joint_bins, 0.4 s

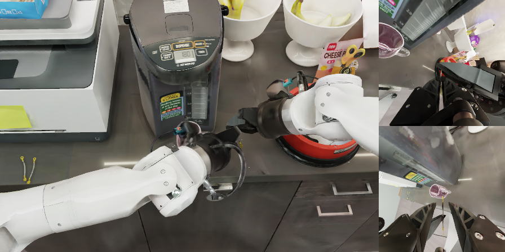R joints 35 -34 -43 -102 156 32 -14, 501 -117 156, 38 57 -73, 13 -81 -57, 25. L joints 17 -57 -8 -114 -144 -23 43, 468 -113 158, 64 -60 -49, 9 -57 82, 2. Camera 17 12 869, 57 -3 -82, -6 -100 0

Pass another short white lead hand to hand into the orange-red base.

128 129 128 127 127 128 128 0 128 128 128 128 128 128 128 0
